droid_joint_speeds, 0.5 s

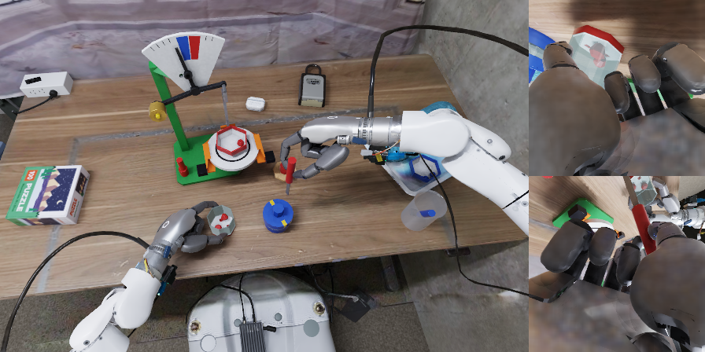R joints -46 -66 -18 -107 11 27 41, 427 -104 228, -30 55 -78, -88 -48 0, 12, tips -40 -154 232, -40 -175 233, -14 -136 142, 7 -136 145, 23 -141 130. L joints 80 43 21 -114 21 2 8, 409 74 30, 15 -73 -67, 98 20 0, 59, tips -43 130 233, -43 205 234, -12 139 144, 10 141 147, 28 145 133. Camera 98 -4 788, 50 -7 -86, -13 -99 0

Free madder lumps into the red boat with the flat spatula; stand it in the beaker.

[-0.03, -0.02, 0.01, 0.09, 0.01, 0.10, 0.00, 1.00, 0.000, 0.000, 0.000, 0.000, 0.000, 0.000, 0.000, 0.000, 0.000, 0.000, 0.000, 0.000, 0.000, 0.000, 0.000, 0.00, 0.00, 0.00, 0.00, 0.00, 0.00, 0.00, 0.83, 0.000, 0.000, 0.000, 0.000, 0.000, 0.000, 0.000, 0.000, 0.000, 0.000, 0.000, 0.000, 0.000, 0.000, 0.000]
